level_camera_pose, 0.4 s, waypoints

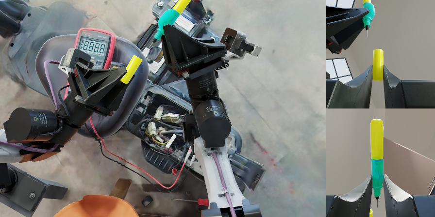R 11 555 300, -25 -72 65, -38 69 62, 16. L -67 569 222, 66 -48 57, -65 -75 11, 15. Camera 993, 0 96 27, 100 0 0
R503639325475428565462569562016 L483642305566452557435425511015

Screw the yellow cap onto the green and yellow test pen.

R501634322472427562461568562000 L484643305568452556437423511000
